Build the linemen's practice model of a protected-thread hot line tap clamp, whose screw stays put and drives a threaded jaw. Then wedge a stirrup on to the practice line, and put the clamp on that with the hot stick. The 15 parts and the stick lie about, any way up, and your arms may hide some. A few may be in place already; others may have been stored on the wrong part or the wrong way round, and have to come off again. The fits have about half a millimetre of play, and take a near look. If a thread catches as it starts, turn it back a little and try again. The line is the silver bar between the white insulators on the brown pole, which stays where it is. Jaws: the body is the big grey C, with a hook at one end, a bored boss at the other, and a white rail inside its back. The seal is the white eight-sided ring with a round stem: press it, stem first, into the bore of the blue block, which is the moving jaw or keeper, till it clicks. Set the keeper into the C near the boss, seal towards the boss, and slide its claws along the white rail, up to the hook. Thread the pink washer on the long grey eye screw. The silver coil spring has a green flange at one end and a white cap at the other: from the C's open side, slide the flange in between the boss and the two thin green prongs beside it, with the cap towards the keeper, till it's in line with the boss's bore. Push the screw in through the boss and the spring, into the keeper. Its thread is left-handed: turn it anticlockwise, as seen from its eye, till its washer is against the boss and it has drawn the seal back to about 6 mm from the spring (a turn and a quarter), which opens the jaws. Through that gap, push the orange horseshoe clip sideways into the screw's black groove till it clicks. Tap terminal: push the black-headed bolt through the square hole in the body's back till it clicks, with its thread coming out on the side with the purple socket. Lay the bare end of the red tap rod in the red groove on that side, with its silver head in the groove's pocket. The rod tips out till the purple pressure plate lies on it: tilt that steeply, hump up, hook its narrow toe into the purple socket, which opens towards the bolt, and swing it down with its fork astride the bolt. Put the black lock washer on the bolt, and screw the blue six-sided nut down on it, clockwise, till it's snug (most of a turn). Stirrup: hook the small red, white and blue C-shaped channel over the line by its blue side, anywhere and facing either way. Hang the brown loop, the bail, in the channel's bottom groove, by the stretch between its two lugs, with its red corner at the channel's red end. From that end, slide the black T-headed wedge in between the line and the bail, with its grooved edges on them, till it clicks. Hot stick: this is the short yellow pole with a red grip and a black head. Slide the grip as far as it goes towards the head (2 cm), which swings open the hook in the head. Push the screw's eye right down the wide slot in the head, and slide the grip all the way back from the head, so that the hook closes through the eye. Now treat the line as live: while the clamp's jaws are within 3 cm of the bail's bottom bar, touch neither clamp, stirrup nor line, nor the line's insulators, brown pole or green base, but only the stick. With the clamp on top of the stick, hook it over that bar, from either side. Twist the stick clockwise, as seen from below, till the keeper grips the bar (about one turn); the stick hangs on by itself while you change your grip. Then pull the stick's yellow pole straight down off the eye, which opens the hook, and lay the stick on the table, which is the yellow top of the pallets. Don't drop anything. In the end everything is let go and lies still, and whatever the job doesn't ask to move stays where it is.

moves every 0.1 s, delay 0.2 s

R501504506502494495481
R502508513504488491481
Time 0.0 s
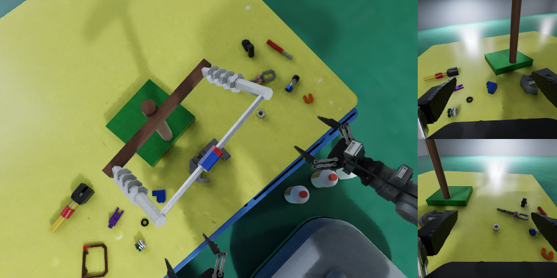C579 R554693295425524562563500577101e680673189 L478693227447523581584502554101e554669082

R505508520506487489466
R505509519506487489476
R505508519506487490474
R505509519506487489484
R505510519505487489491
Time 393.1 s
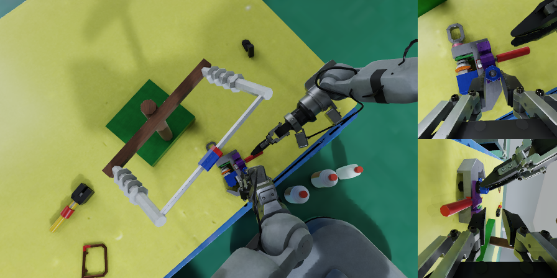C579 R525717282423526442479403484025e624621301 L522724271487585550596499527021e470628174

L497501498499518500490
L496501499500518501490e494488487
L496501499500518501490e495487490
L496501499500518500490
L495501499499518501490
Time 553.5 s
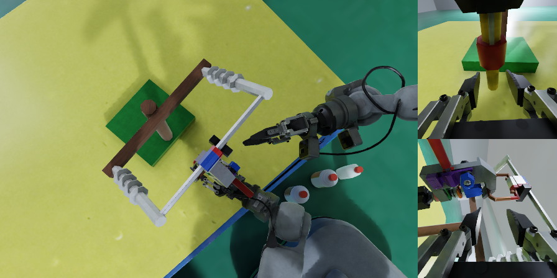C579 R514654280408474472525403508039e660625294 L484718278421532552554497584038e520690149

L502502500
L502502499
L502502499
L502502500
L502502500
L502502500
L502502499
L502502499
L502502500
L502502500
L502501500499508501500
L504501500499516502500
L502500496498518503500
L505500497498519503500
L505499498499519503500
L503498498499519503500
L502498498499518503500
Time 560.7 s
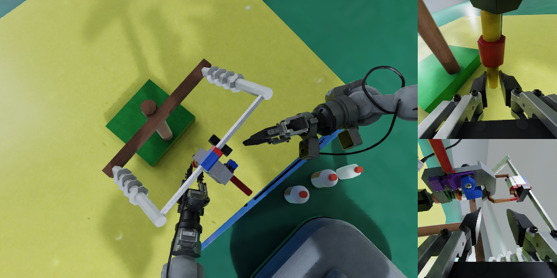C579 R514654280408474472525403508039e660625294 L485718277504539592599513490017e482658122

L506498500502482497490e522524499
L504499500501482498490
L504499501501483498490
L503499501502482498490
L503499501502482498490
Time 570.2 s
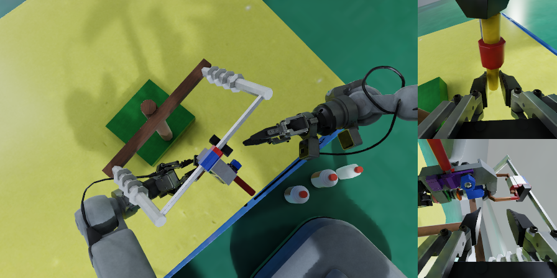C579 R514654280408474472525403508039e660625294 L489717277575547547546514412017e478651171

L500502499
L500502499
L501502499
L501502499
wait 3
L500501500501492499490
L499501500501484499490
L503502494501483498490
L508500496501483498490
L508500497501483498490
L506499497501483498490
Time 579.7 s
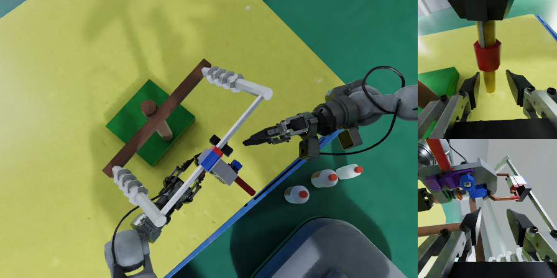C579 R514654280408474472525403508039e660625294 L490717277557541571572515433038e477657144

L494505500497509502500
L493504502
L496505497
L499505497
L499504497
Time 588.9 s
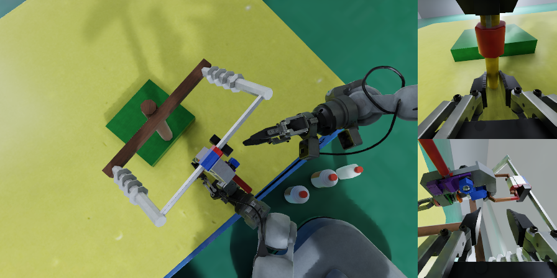C579 R514654280408474472525403508039e660625294 L484730278427530562566503575017e522691143

L500497501
L500497501
L500497501
L500497502
L500497502
L500498501
L500498501
L500498501
L500498501
L511498491
L522498481
L520501485
L511500490497504502490
L504496490493507506490
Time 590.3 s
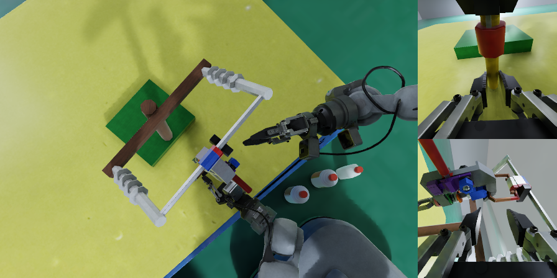C579 R514654280408474472525403508039e660625294 L489729274428530562566503575017e522691140

L503497491491509508490
L502496495492510508490
L499495497492511509490
L497494497492510509490
L497494497492510509490
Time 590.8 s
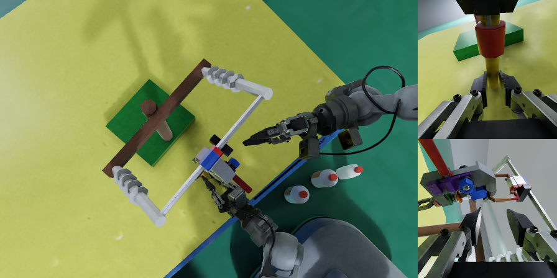C579 R514654280408474472525403508039e660625294 L491729270433530568574520564017e515688133

L498494498492511510490
L497494497492510511490
L497495498492510511490
L497495498492511511490
L495495498492511511490
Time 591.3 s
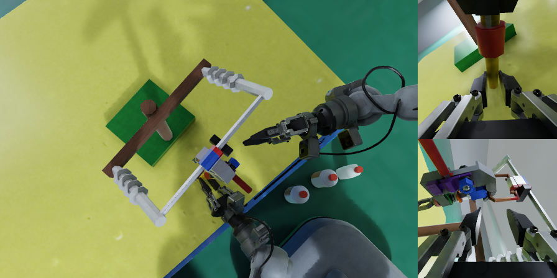C579 R514654280408474472525403508039e660625294 L489727268441530575579543544017e504681128

L495495498493510511490
L496494498493510512490
L496496498492511512490
L495495498493511512490
L494494498493510513490
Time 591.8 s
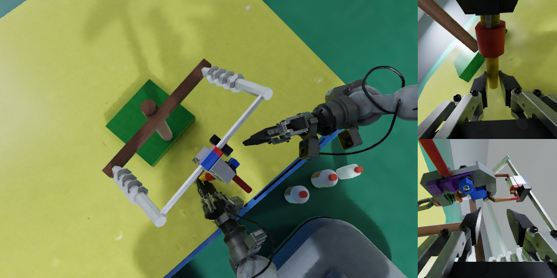C579 R514654280408474472525403508039e660625294 L487726266450531581574564521017e493672124

L495496498493510513490
L496496498493511512490
L495496497492511513490
L494495498493510514490
L494495498493510513490
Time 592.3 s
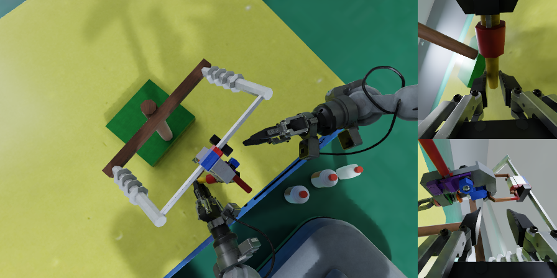C579 R514654280408474472525403508039e660625294 L485724265460532586559581497017e484662122

L494497497493511513490
L493496498493511514490
L494497498493511514490
L494496498493511514490
L494496497493511513490e493484496
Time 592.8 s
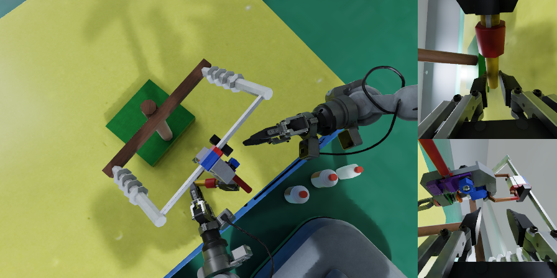C579 R514654280408474472525403508039e660625294 L482723263469535588534591476017e477651122

L494496498494511513490e494486495
L492496498494511514490
L492496498493511514490
L491498497493511514490
L493497498493511513490
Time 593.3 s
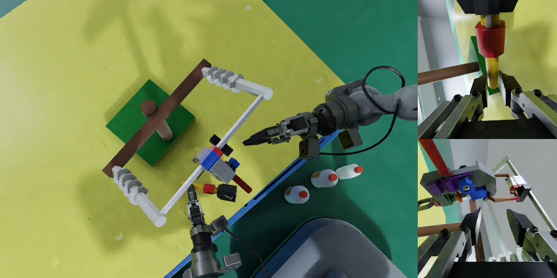C579 R514654280408474472525403508039e660625294 L480722262479540589504591460017e473643120

L492498497493511513490
L492497497493512514490
L491498497493512513490
L491498498493512513490
L490499498493512513490
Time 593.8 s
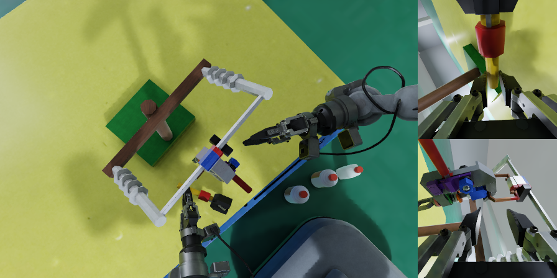C579 R514654280408474472525403508039e660625294 L477722260488548587472582451017e470635120

L491499498493513513490e498491499
L490499497493513513490e498492499
L489496498494512512490
L489496499494513512490
L490499498493514511490
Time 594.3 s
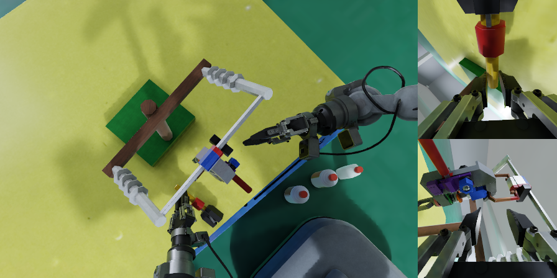C579 R514654280408474472525403508039e660625294 L475722258497558582442565451017e468629121

L489500498493514511490
L490498499494514511490
L491499499494514510490
L491499499493515510490
L491499499493515509490
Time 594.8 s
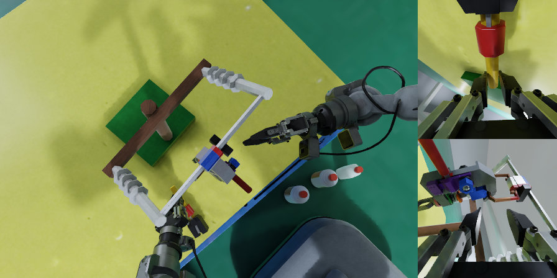C579 R514654280408474472525403508039e660625294 L471722256505568573419546463017e466624123

L491499500494515508490
L491500499494515508490
L490500498494515508490
L491500499494516507490
L491501499494516506490
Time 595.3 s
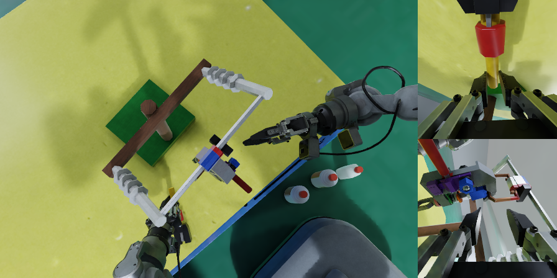C579 R514654280408474472525403508039e660625294 L469723254514578561405529485017e464619130

L490501499495516506490
L490501498495516506490
L490501497494517505490
L490501498494517504490
L489501499495516503490
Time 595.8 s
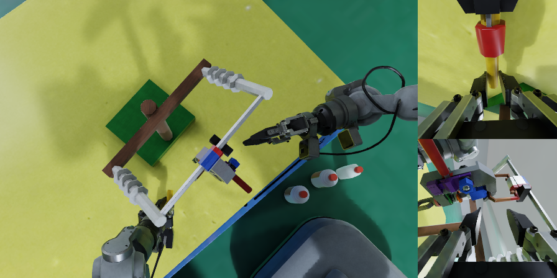C579 R514654280408474472525403508039e660625294 L466724252523585547403519514017e462615140

L490502499496516502490e501486532
L490503498496517502490e502488533
L488504497495517503490
L490506499497510501490
L493507501499505501490
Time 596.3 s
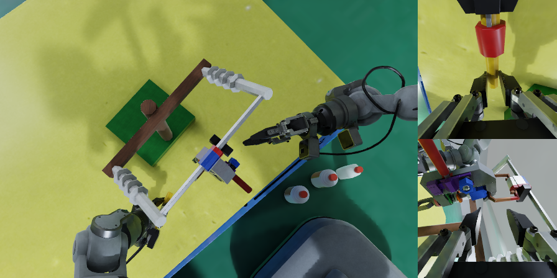C579 R514654280408474472525403508039e660625294 L464725251533590530412518543017e463609155

L495509498499503501490
L499509499499503500490
L499509499499503500490
L498509499499503500490
L498506499
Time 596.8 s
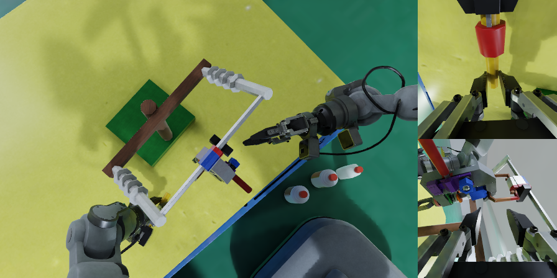C579 R514654280408474472525403508039e660625294 L462729251535591524416518551017e464610162

L498503500
hold
hold
hold
L500504500501501499490
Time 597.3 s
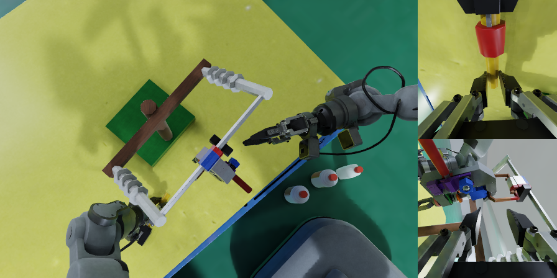C579 R514654280408474472525403508039e660625294 L462730251535591523417518553017e464612163

L500507500
L500508500501500500490
L500506501
L500505501
L500506501
L500503502
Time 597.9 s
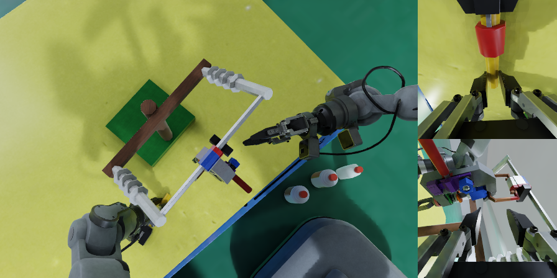C579 R514654280408474472525403508039e660625294 L462734250536590524418519554017e464613164

L500502501
L500502501
L500502501
L500502500
L501502500
L501502500
L501502500
L501502500
L501502500
L501502500
L501502500
L501502500
L500502500501500500514
L500502500501500500513
L501501499500500499510
hold
